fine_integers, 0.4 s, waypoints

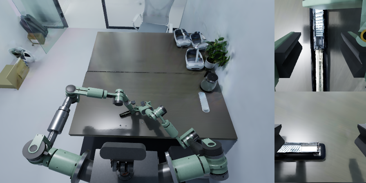R 533 -64 73, 67 25 -70, 42 -90 7, 75. L 488 10 65, 11 -23 -97, -91 -42 0, 47. Camera -124 -50 1249, 56 2 -83, 4 -100 1
53345,-6366,7337,-27321,-6463,-11655,7540,48801,1035,6536,25161,-16068,3341,4706

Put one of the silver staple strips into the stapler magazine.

53343,-6368,7436,-27322,-6462,-11654,7540,38240,5772,5258,23827,-20074,637,4814
